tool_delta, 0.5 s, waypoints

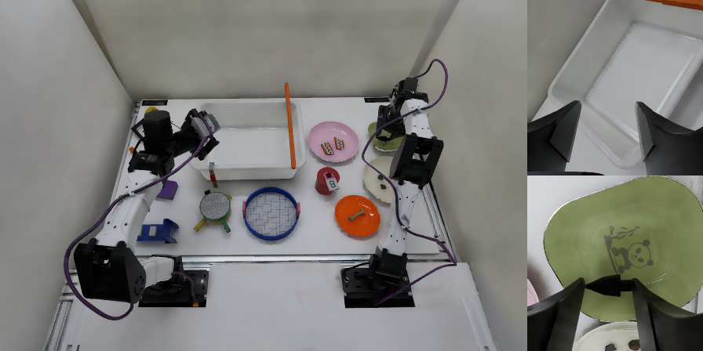R 466 909 740, 5 93 38, 98 2 -18, 49. L -154 683 561, 66 31 68, 55 41 -72, 57. Camera 959, 0 85 52, 100 0 0

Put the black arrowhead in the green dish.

R506517510496504504457 L500500500500500500499
